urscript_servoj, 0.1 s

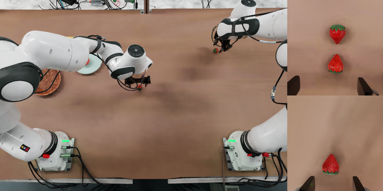R joints 6 26 -1 -114 3 141 68, 606 -469 64, 0 0 -100, -90 -43 0, 60. L joints -28 25 -27 -120 18 140 -70, 335 59 70, 0 1 -100, 3 -100 -1, 89. Camera -81 16 1024, 35 1 -94, 0 -100 -1
servoj([0.1066, 0.4593, -0.0251, -1.9952, 0.0578, 2.4627, 1.1843]) # right
rq_move(83) # right
servoj([-0.4918, 0.4300, -0.4631, -2.1012, 0.3123, 2.4497, -1.2159]) # left
rq_move(2) # left

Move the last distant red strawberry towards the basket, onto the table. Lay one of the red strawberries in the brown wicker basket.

servoj([0.1066, 0.4797, -0.0328, -1.9717, 0.0520, 2.4640, 1.1947]) # right
rq_move(85) # right
servoj([-0.5024, 0.4733, -0.4551, -2.0609, 0.3227, 2.4580, -1.2193]) # left
rq_move(1) # left
